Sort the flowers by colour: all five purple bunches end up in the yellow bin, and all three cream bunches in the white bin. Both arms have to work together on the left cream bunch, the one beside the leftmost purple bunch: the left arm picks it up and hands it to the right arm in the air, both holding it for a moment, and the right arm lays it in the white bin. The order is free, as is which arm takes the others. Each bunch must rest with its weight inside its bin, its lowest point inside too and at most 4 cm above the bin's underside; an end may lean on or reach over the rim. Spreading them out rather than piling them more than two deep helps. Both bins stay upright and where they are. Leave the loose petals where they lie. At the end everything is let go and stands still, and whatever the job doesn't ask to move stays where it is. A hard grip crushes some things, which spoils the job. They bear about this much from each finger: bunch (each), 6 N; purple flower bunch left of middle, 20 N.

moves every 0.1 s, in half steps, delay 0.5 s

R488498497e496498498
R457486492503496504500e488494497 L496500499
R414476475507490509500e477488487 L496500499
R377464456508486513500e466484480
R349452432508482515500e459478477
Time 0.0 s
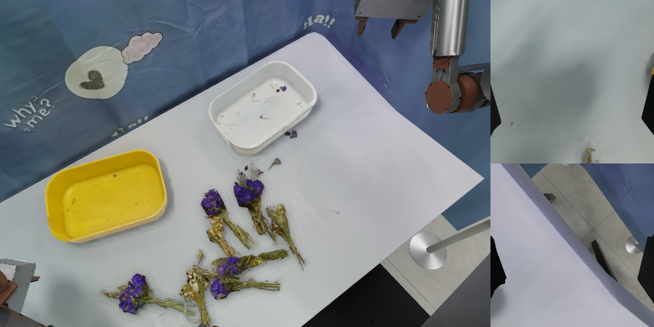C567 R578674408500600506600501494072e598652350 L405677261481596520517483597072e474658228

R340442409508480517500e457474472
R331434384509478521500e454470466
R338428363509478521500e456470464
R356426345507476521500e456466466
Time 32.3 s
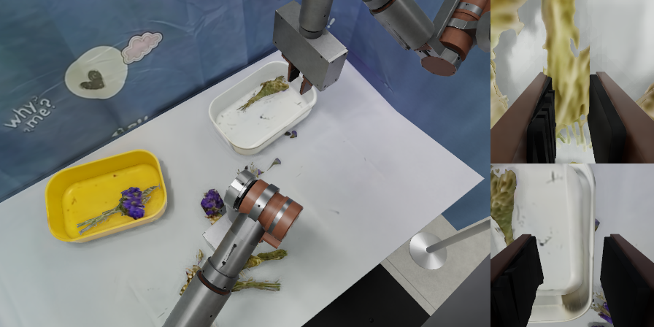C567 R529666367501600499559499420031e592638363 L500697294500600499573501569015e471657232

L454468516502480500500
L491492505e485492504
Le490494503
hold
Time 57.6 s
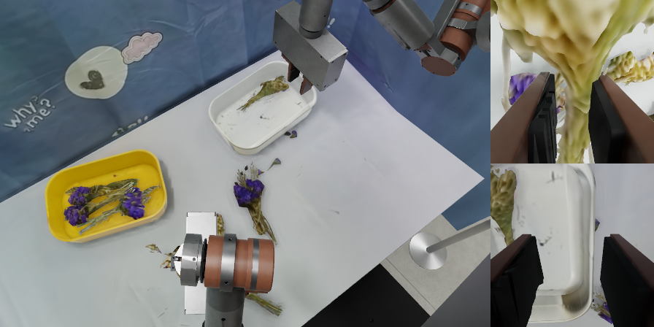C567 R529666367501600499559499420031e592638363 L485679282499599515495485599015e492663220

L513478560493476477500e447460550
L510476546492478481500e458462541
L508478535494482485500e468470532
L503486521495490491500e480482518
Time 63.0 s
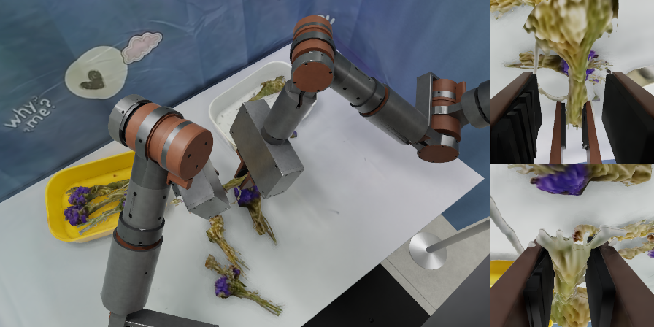C567 R500672315470594484543499410015e586648325 L490659310525596512458500591030e461643246

R512516548496496498500e511506524
R523526590492492499500e518510547
R532528627490490503500e530514564
R544526659489490507500e539514577
R551514670491492511500e544510582
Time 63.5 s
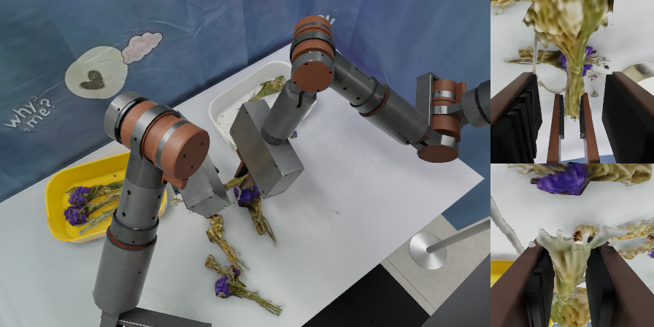C567 R500672315470594485543499410015e587649327 L489659309525596512458500591030e459642246

R555500670494494515500e544506580
R551490652499494520500e544502570
R545486623502496518500e537500557
R531490572501498510500e522498533
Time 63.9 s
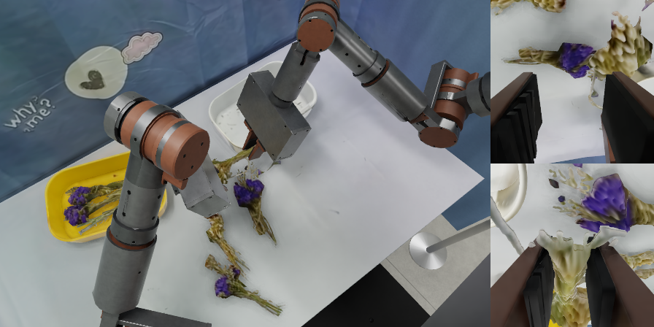C567 R506677341469592475551494414015e592651338 L489659309525596512458500591030e459642246

R514496530e510498515
R501498504
R500500500
hold
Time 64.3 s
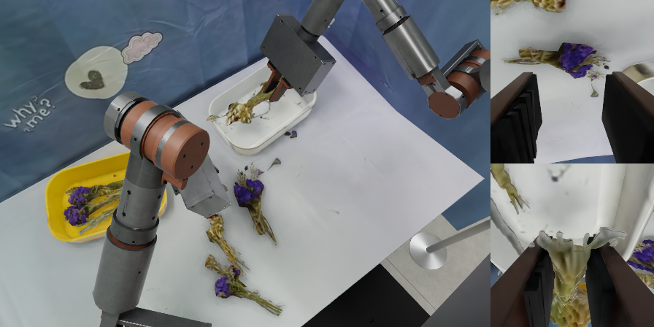C567 R517676373459587472556499417015e600652351 L489659309525596512458500591030e459642246

hold
R498540502505502495500e505506493
R500618502510502485500e517518480
R506636497510498481500e519520476
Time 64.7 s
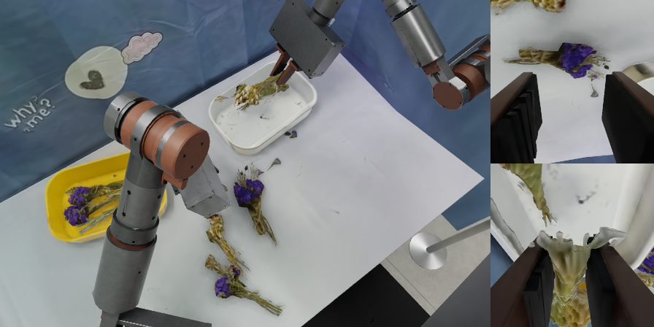C567 R519675377457586472555500417015e603653354 L489659309525596512458500591030e459642246

R509570493503498490500e509510489
R501512496
hold
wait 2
R500500500500500500511
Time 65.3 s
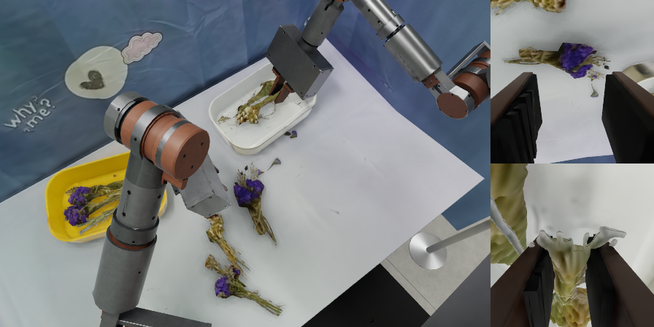C567 R519696376466591477555500417015e605655351 L489659309525596512458500591030e459642246

R500498500500500500511
R502462500
R502426500
R526420485
R552426470
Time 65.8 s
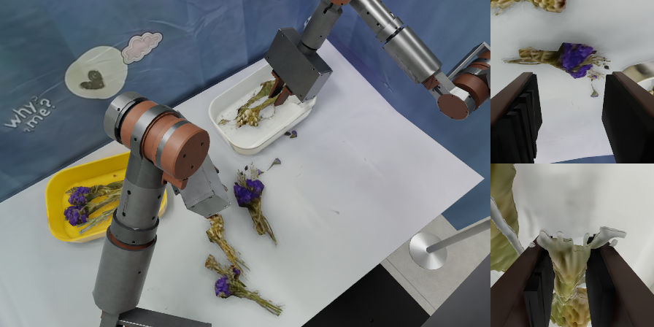C567 R519696376466591477556500417022e605655352 L489659309525596512458500591030e459642246

R569436462
R574440459
R576442457
R574442459
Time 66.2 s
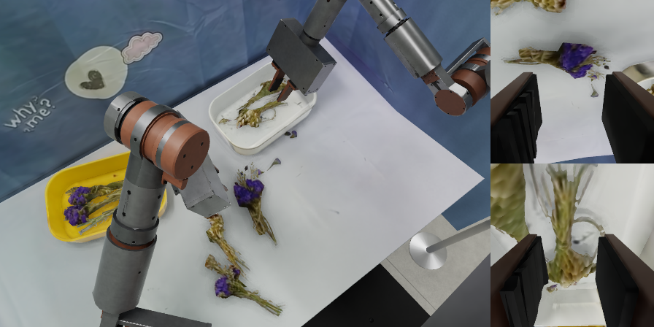C567 R521683374465591476556500417026e605654352 L489659309525596512458500591030e459642246

R539468479e518502514
R508494497e512498516
R504500502
hold
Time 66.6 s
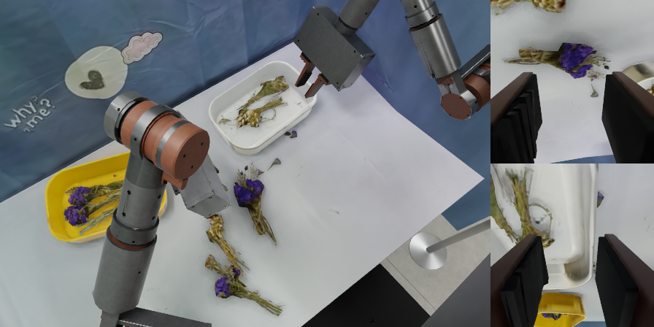C567 R537669365465591476556500417026e609657352 L489659309525596512458500591030e459642246

hold
L502502500e500502500
L504506499502508502500e502502498
L508512497501518504500e504504499
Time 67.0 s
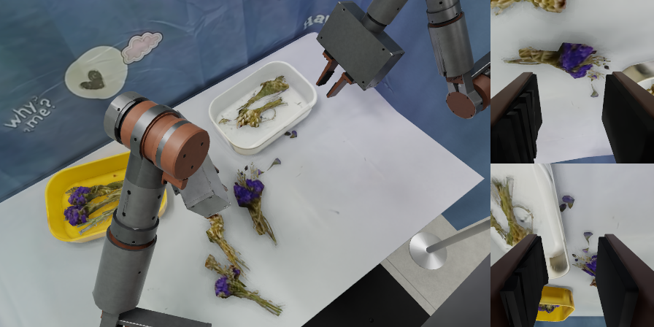C567 R543665363465591477555500417026e611658353 L489659309525596512458500591030e459642246

L516520498503526506500e508504499
L521524497503532508500e508506499
L523528495503538508500e510506499
L525532493503542508500e512508498
L527536491503548510500e514508498
L529536492505552511500e514508498
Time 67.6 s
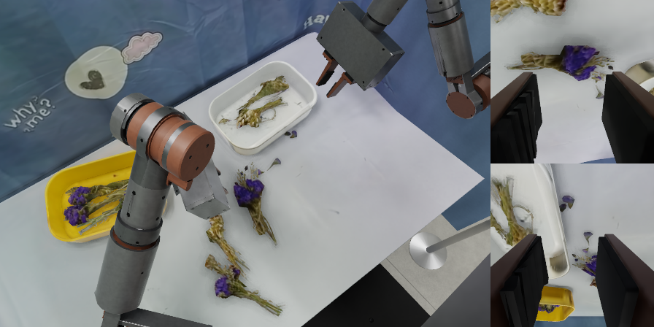C567 R543665363465591477555500417026e611658353 L490662309523597510469497595030e460642246

L532540490504554513500e515510496
L532540488502554512500e517508496
L532538488501554510500e517508496
L530538488501556510500e517508496
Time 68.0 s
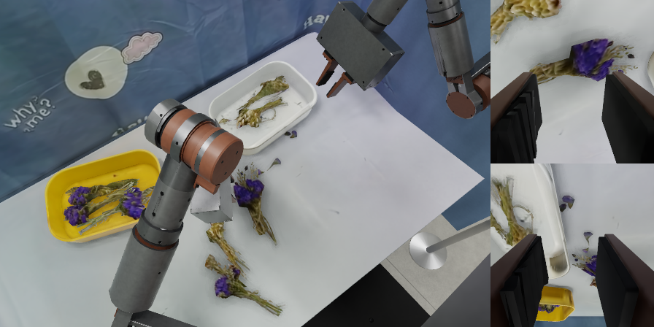C567 R543665363465591477555500417026e611658353 L495669308518598506502493600030e462644246

L528536485501554508500e515508496
L528534485501550508500e513508496
L526532487501546508500e515508496
L522528489501542506500e513506496
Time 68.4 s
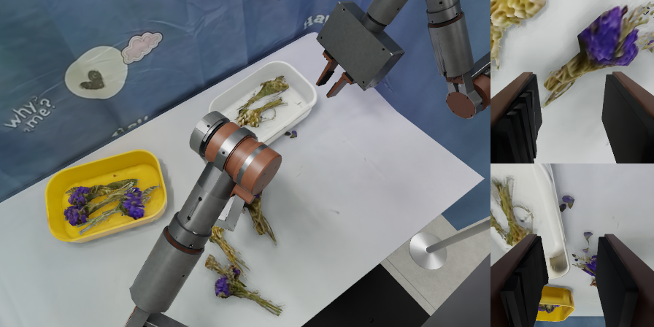C567 R543665363465591477555500417026e611658353 L502677306511599502543493590030e465645245

L519524490499536506500e510504497
L515518492499528506500e510502499
L513512496499522504500e508504499
L506508497500512502500e504502499
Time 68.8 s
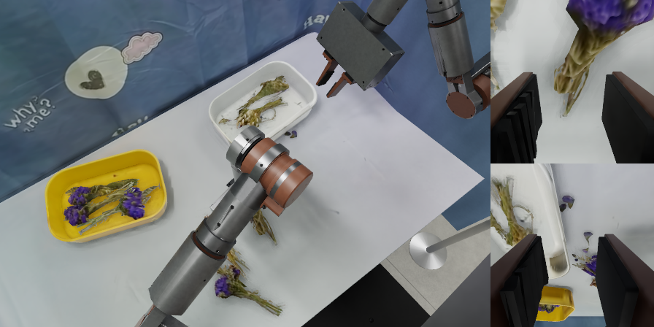C567 R543665363465591477555500417026e611658353 L508685303504600500578496563030e469647244

L502502498e500502498
hold
hold
hold
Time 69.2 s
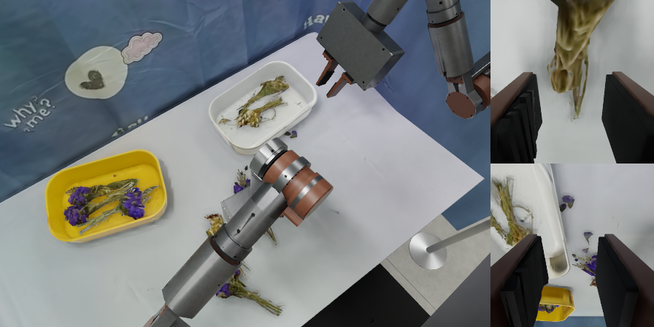C567 R543665363465591477555500417026e611658353 L511688301501600499588500547030e470648244

hold
L504524502e503508492
L507568509500502500500e511520479
L505578507e511522477
L502536498e505510489
L498508498
hold
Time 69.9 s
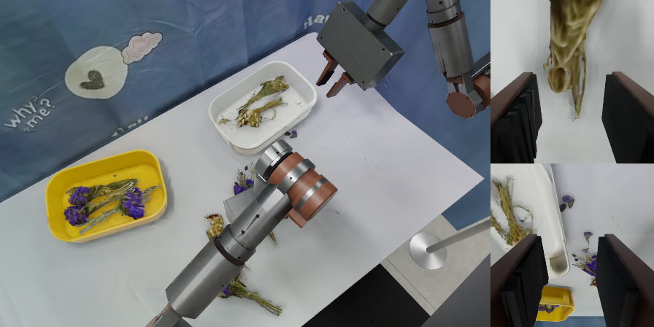C567 R543665363465591477555500417026e611658353 L512693302501600500589499546030e471649243

hold
hold
L502498500500502500483
L500500500500502500483
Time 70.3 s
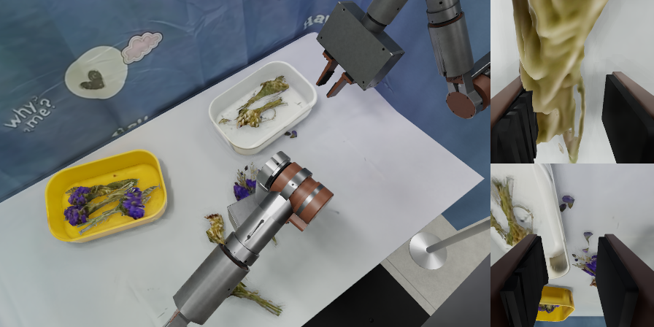C567 R543665363465591477555500417026e611658353 L512700302501600499589500545030e473651240

L500500500500500500495
hold
hold
hold
L498460500
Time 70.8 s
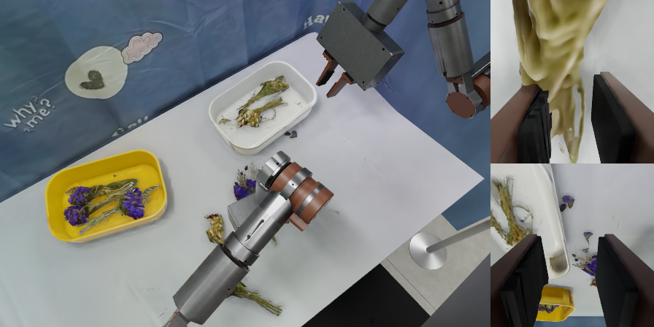C567 R543665363465591477555500417026e611658353 L512700303501600499589500545015e473651241

L498420500
L479420509502516498500
L456438515500532498500
L437448516500536500500
L435452518502536500500
L429454517502534500500
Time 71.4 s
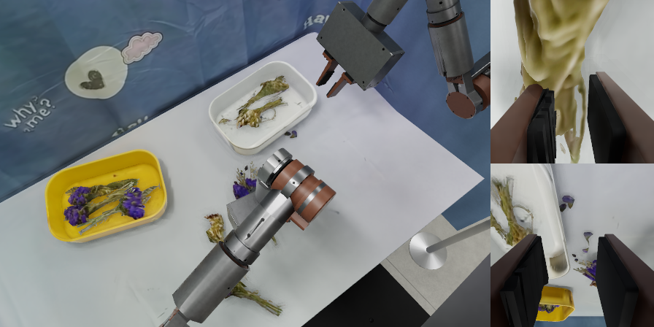C567 R543665363465591477555500417026e611658353 L512692302500600499590501544015e471649243

L429454517500534500500
L460474511500566502500
L489492505502596502500
L496500499500602502500
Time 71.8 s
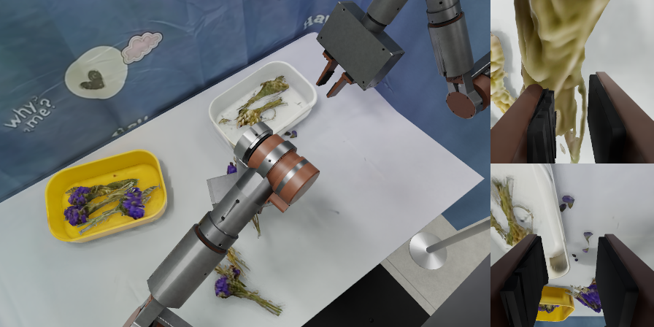C567 R543665363465591477555500417026e611658353 L502680305501600499598499518015e463642248

L496500499500604500500
L496498501500604500500e488490502
L496498499500602502500e500500500
L504500499500556500500
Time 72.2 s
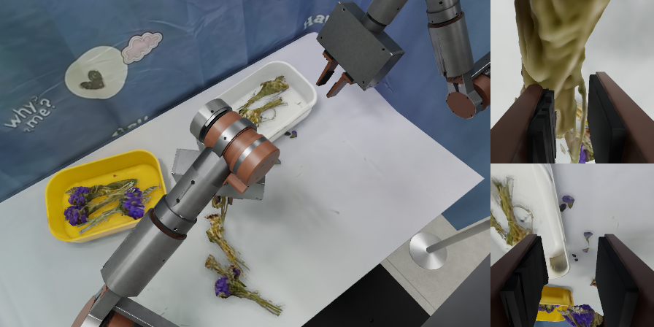C567 R543665363465591477555500417026e611658353 L493674307501600500591499458015e451634251

L500500500500510500500
hold
hold
L493500505e498500500
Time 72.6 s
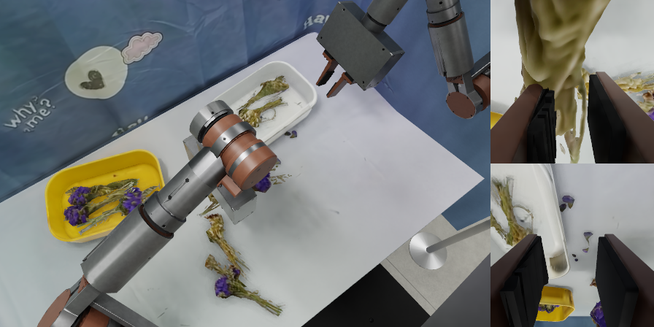C567 R543665363465591477555500417026e611658353 L492674307500600500541500409015e447630252

L474502517e492496499
L447502534502502502500e486492498
L424502545503502504500e484490498
L403502550503502504500e480488497
L383504550501502506500e476484497
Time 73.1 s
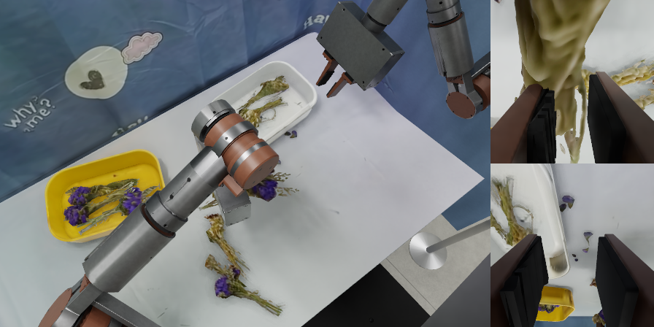C567 R543665363465591477555500417026e611658353 L492674307500600500536500407015e447630252

L373504544499502506500e476482499
L366502537499504504500e476480497
L364502525499504504500e474482495
L365504515498504504500e476482495
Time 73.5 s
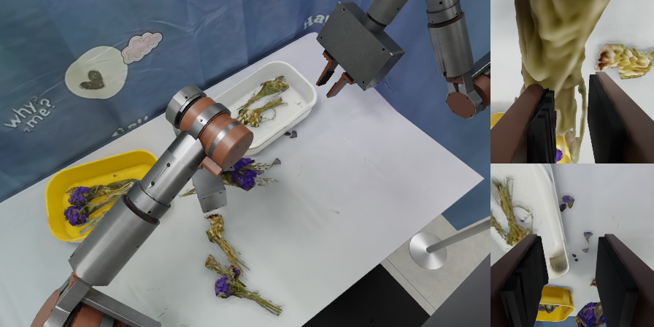C567 R543665363465591477555500417026e611658353 L477675316497600501534502406015e444628251

L380506505496506503500e480482497
L394506497496506501500e480484495
L410506491e482488496
L437504492498502500500e488492497
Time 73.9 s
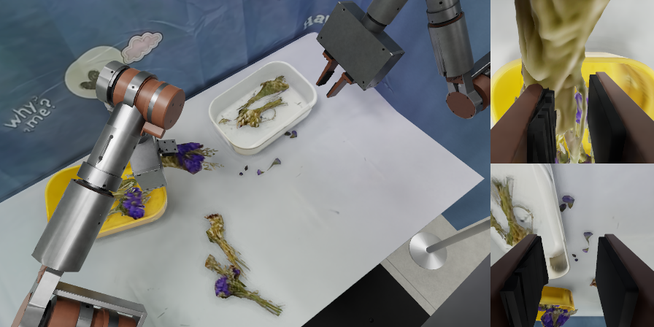C567 R543665363465591477555500417026e611658353 L445676325493600501530503405015e438624251

L463502493e494494499
L488500497e498498500
hold
hold
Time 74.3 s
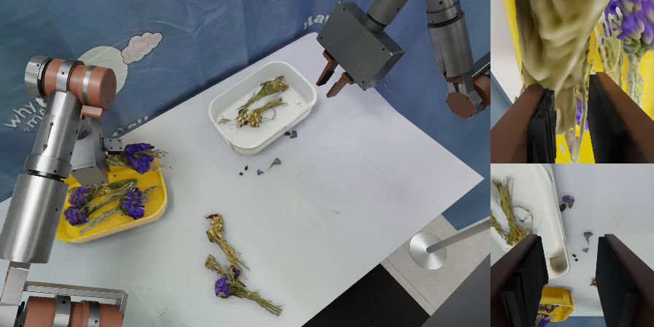C567 R543665363465591477555500417026e611658353 L425678325492600499526501403015e435621250

hold
hold
L500534502497500508500e512510503
L500596502493500521500e532528504
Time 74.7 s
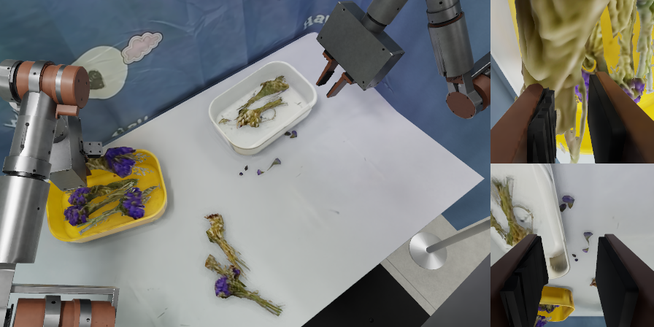C567 R543665363465591477555500417026e611658353 L420678324492600498526500403015e434622249

L501608494493500521500e534534502
L503552494497502510500e518518500
L502512498
L500500500
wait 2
L500500500500500500515
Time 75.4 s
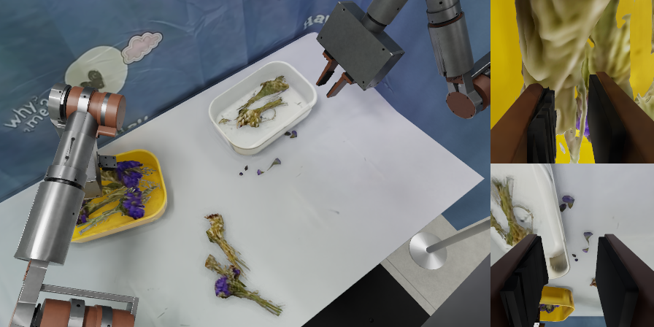C567 R543665363465591477555500417026e611658353 L420695324480598495525501403015e438625250

L500498500500500500515
L500462500
L500430500
L524424489502484500500
L548434472500468500500
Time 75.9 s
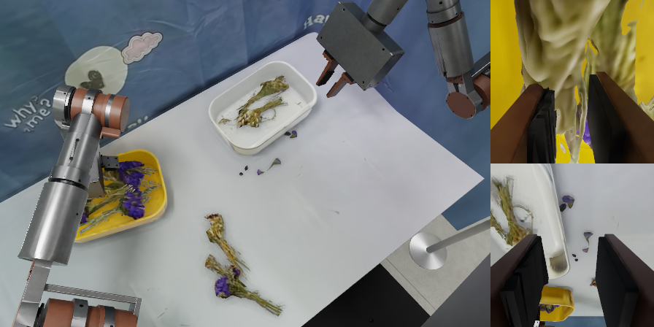C567 R543665363465591477555500417026e611658353 L420694324480598495525501403026e438625250

L561444465500466500500
L565450464502466500500
L538474483510440503500
L510496497515412508500
